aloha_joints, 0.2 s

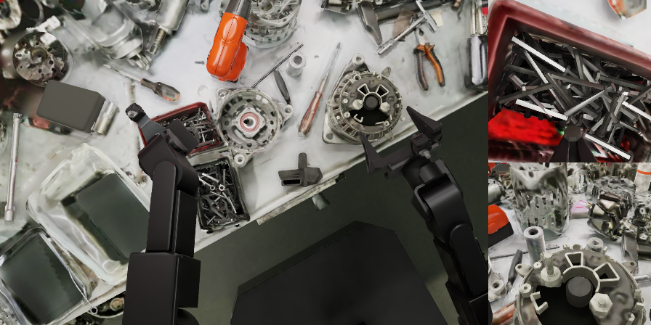R joints 1 4 -2 -114 -4 -1 42, 448 -227 187, 95 -1 -32, -1 -100 0, 99. L joints 67 -14 -81 45 96 38 -54, 624 141 89, 20 -14 -97, 21 -96 18, 4. Camera 455 74 1212, 6 -3 -100, -48 -88 0
[1.165, -0.241, -1.409, 0.790, 1.673, 0.667, -0.951, 0.04, 0.014, 0.076, -0.032, -1.992, -0.075, -0.021, 0.740, 0.99]

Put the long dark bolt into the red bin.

[1.170, -0.166, -1.390, 0.609, 1.677, 0.597, -0.915, 0.00, 0.014, 0.076, -0.032, -1.992, -0.075, -0.021, 0.740, 0.99]
